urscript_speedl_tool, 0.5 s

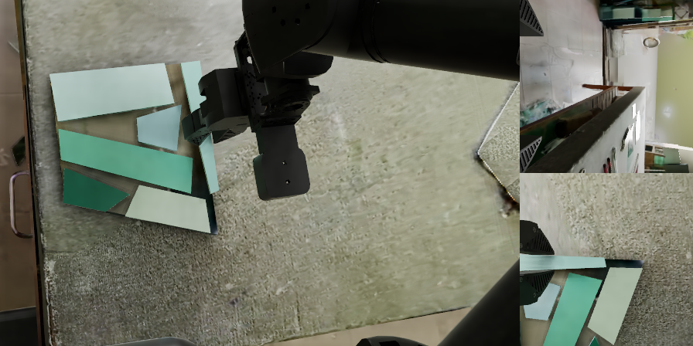R 197 782 220, 0 100 -1, -98 0 -20, 19. L -292 770 390, 1 30 95, 100 -1 -1, 108. Camera 845, 32 93 20, 95 -33 0

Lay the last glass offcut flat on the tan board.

speedl(in_tool([-0.001, 0.000, 0.030, 0.00, 0.00, 0.00]), a=5) # right
rq_move(239) # right
speedl(in_tool([0.000, 0.000, 0.000, 0.00, 0.00, 0.00]), a=5) # left
rq_move(0) # left
